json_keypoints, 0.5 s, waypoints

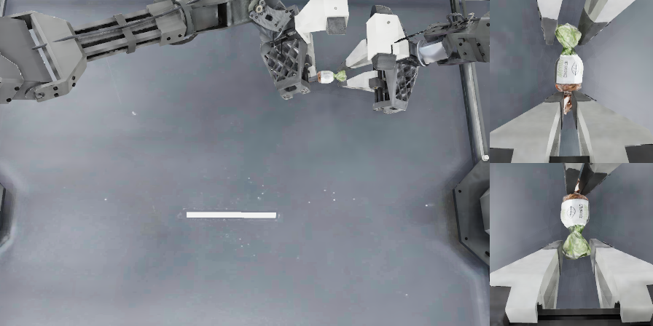R 234 -190 50, 9 67 -73, 99 2 14, 20. L 235 -130 51, -14 -56 -82, -99 1 16, 6. Camera -141 -7 810, 28 -2 -96, 0 -100 2
{"right": {"points": [222.8, -270.9, 138.1, 214.0, -190.4, 47.3, 253.4, -189.7, 52.8]}, "left": {"points": [251.2, -63.4, 149.0, 222.1, -130.3, 52.9, 247.6, -130.5, 48.8]}}

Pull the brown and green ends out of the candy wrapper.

{"right": {"points": [222.0, -278.6, 138.2, 216.7, -198.2, 47.7, 250.7, -197.9, 52.4]}, "left": {"points": [252.8, -58.0, 149.5, 226.1, -124.4, 52.5, 247.6, -124.4, 49.1]}}
